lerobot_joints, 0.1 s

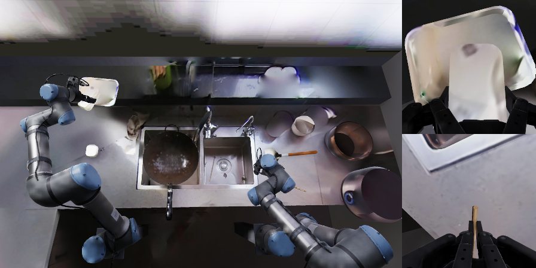R joints -62 -84 -135 -71 75 -37, 335 -505 70, -16 -39 -91, 92 -39 0, 5. L joints -65 -126 -70 -57 73 43, 809 591 194, 38 -16 -91, -37 -93 0, 75. Camera 169 -23 1413, 32 -4 -95, -2 -100 3
{"right_j1.pos": -62.0, "right_j2.pos": -84.4, "right_j3.pos": -134.5, "right_j4.pos": -71.1, "right_j5.pos": 74.6, "right_j6.pos": -37.0, "right_grip.pos": 6, "left_j1.pos": -65.5, "left_j2.pos": -125.8, "left_j3.pos": -69.8, "left_j4.pos": -57.3, "left_j5.pos": 72.9, "left_j6.pos": 43.2, "left_grip.pos": 86}

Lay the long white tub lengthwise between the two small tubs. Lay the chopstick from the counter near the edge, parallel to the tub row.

{"right_j1.pos": -59.2, "right_j2.pos": -83.1, "right_j3.pos": -130.0, "right_j4.pos": -78.6, "right_j5.pos": 77.5, "right_j6.pos": -29.5, "right_grip.pos": 0, "left_j1.pos": -63.5, "left_j2.pos": -118.7, "left_j3.pos": -80.4, "left_j4.pos": -60.1, "left_j5.pos": 68.5, "left_j6.pos": 61.8, "left_grip.pos": 40}
